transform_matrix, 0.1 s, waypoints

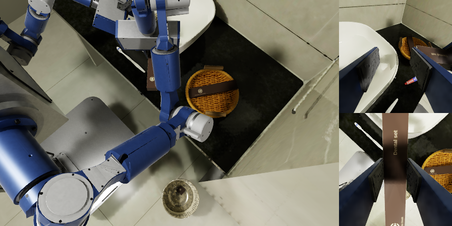R 462 -139 226, 19 18 -97, 70 -71 0, 30. L 527 -55 224, 56 -67 -49, -70 -70 17, 45. Base. Camera 216 -459 820, 23 23 -95, 71 -71 0
right matrix: 0.690 0.699 0.185 0.462 0.676 -0.715 0.180 -0.139 0.258 0.001 -0.966 0.226; gripper: 0.030
left matrix: 0.455 -0.695 0.557 0.527 -0.250 -0.699 -0.669 -0.055 0.855 0.165 -0.492 0.224; gripper: 0.045
base: 0.000 0.000 0.000

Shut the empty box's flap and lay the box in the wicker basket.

right matrix: 0.689 0.701 0.184 0.462 0.677 -0.713 0.181 -0.139 0.258 0.000 -0.966 0.225; gripper: 0.000
left matrix: 0.462 -0.696 0.550 0.519 -0.250 -0.696 -0.673 -0.042 0.851 0.173 -0.495 0.230; gripper: 0.046
base: 0.000 0.000 0.001
